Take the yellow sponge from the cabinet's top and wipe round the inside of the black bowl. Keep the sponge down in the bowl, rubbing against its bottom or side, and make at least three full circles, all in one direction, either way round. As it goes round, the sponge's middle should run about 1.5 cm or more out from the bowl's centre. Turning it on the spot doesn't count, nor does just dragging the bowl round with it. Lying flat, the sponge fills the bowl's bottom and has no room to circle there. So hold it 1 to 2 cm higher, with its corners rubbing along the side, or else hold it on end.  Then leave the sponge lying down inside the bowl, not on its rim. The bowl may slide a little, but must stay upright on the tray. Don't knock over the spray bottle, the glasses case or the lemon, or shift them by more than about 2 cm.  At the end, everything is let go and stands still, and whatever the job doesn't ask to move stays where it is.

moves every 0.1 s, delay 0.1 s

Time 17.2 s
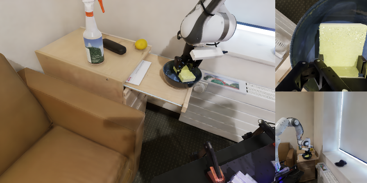C544 R561617413498600502403499475058e582465337

R463503490497501498490
R472502480497502498490
R481500474498502498490
R498499471498502498490
R511497470498502498490
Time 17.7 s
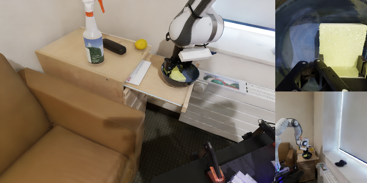C544 R550618409498600501404498473058e577467337

R525495474499503498490
R535493478499503498490
R540492490499502498490
R542492501
R534492512
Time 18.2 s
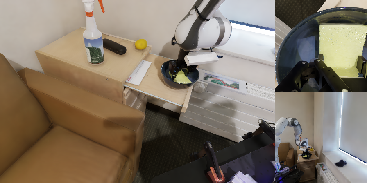C544 R557619405499600500403499475058e579465336

R525493519
R507494522
R493497522
R479500517
R470502512
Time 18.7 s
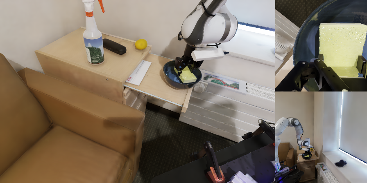C544 R563617411498600501403499475058e582465337

R465503500
R463503490498501498490
R472502480498502498490
R480500474498502498490
R497499471498503498490
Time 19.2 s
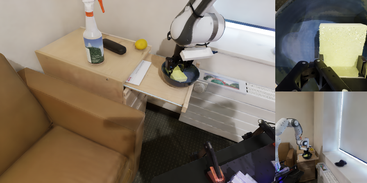C544 R551618411498600501404499472058e578467337

R511497470499503498490
R525494475499503498490
R535492479499503498490
R540492490
R542492501
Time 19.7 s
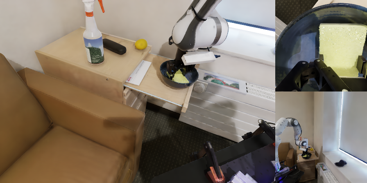C544 R554619405499600500403499474058e578465336

R534492512
R525493519
R507494522
R493496523
R479499517
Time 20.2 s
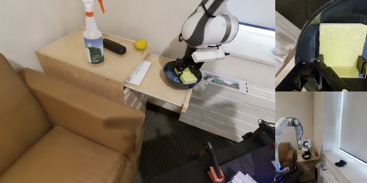C544 R564617410499600501403499476058e582465337

R469502512
R464503500
R463503490
R472502480498502498490
R481500474498502498490
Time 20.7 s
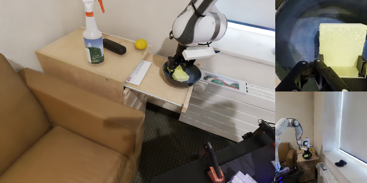C544 R553618412498600501404499473058e579467337

R497499471498502498490
R511497470499503498490
R525495474499503498490
R535493478499503498490
R540492490
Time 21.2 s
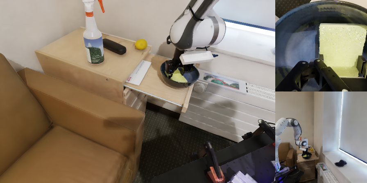C544 R552619406499600500404499474058e577466336

R542492501
R534492512
R525493519
R507494522
R493496523
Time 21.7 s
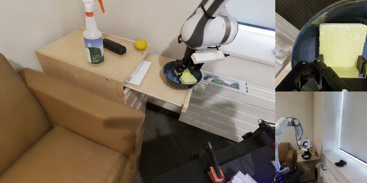C544 R564618409499600501403499476058e582464336

R479499517
R469502512
R464503500
R463503490
R472502480498502498490
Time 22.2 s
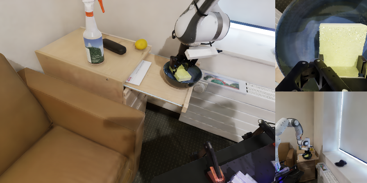C544 R556617413499600502404499473058e579466337

R480500474498502498490
R497499472498502498490
R511497470499502499490
R524497477499503499490
R532496482499502499490
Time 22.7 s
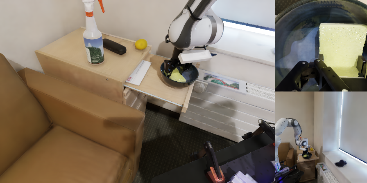C544 R551619407499600501404499473058e576466336

R529496488
R524498497
R519500502
R514501505
R507503505
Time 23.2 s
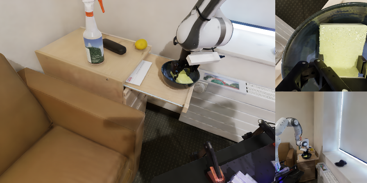C544 R559619406499600500403499475058e580465336

R501504506
R497506506
R495507507
R493508504
R492508502
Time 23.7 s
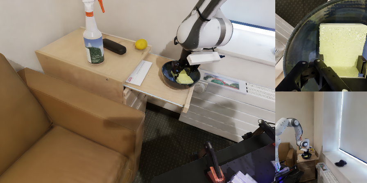C544 R559620408499600501403499475058e580466337

R493506500
R495504500
R496503500
R497502501
R498502501
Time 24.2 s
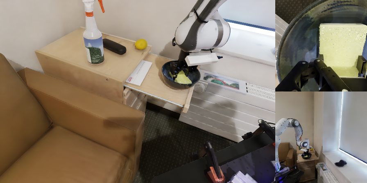C544 R558622408499600500403499474058e579467338

R498502501
R500501500
hold
hold
hold
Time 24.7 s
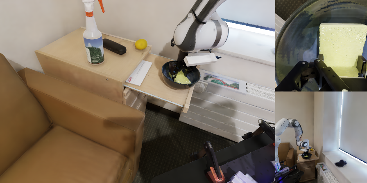C544 R557622408499600500404499474058e578468338

hold
hold
hold
hold
R501500500500501500532
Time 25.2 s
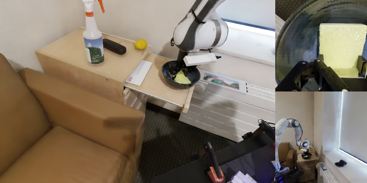C544 R557622408500600500403500474058e578468338

R501500500500501500532
R501500500500500500532
R500499500500500500524
R498499500500500500514
R498499500500500500505
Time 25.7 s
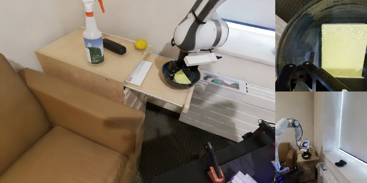C544 R558622408500600500403500475087e578468338

R498499499
hold
hold
hold
hold
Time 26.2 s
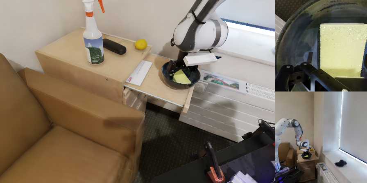C544 R557622408500600500403500475090e578468337

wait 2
R500494500
R500489500
R500476500
R500463499
R501444499
R502431496
R503427493
R504430490
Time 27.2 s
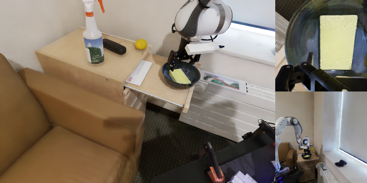C544 R556609411500600500403500475090e579461333

R504446488
R505461488
R505479489
R505492490
R505498492
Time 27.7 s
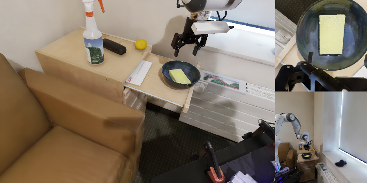C544 R556591410499600500403499476090e583451323

R505500493
R504499495
R504498496
R503497497
R502497499
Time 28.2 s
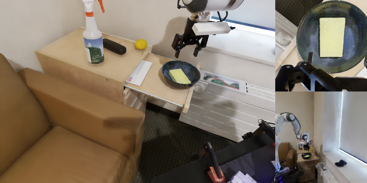C544 R557592408500600499403499476090e583450323

R502497500
R501498501
hold
R501501502
R500502502
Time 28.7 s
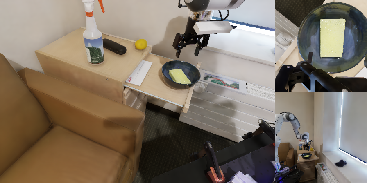C544 R557590408500600499403500475090e583449321

R500502502
R500502502
R500502501
R500502501
hold
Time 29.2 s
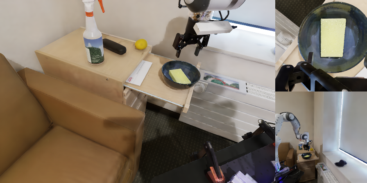C544 R557590408500600500403500475090e583449321

hold
hold
hold
hold
hold
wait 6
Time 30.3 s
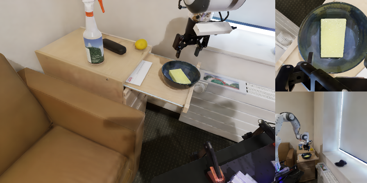C544 R557591408500600500403500475090e583450322

done
